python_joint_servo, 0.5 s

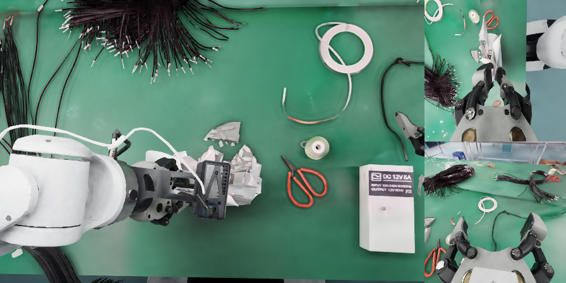R joints -98 -75 114 -113 -64 -30 29, 460 -343 175, 94 25 -25, 26 -97 0, 120. L joints 13 -35 -23 -126 5 -29 -70, 300 71 267, -1 -50 -87, -99 9 -4, 6. Camera 301 4 874, 13 5 -99, 1 -100 -5
right.servo_j([-1.709, -1.312, 1.986, -1.975, -1.117, -0.517, 0.499])
right.gripper.move(0.120)
left.servo_j([0.231, -0.608, -0.407, -2.197, 0.084, -0.498, -1.220])
left.gripper.move(0.006)

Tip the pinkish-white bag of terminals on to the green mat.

left.servo_j([0.197, -0.599, -0.427, -2.217, 0.035, -0.482, -1.244])
left.gripper.move(0.000)
